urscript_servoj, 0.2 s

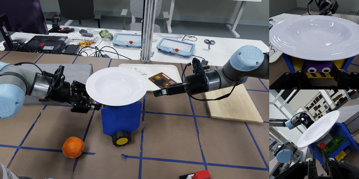R joints 84 -71 106 -65 -23 -114, 455 -43 215, -24 95 -19, 77 7 -63, 21. L joints -64 -83 -140 -57 33 104, 431 181 171, 27 -80 -54, -94 -33 0, 60. Camera -30 24 642, 76 3 -65, 7 -100 4
servoj([1.4575, -1.2405, 1.8522, -1.1306, -0.4057, -1.9840]) # right
rq_move(193) # right
servoj([-1.1231, -1.4484, -2.4465, -1.0003, 0.5681, 1.8096]) # left
rq_move(80) # left

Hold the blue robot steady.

servoj([1.4773, -1.2224, 1.8835, -1.1686, -0.4241, -2.3664]) # right
rq_move(192) # right
rq_move(197) # left
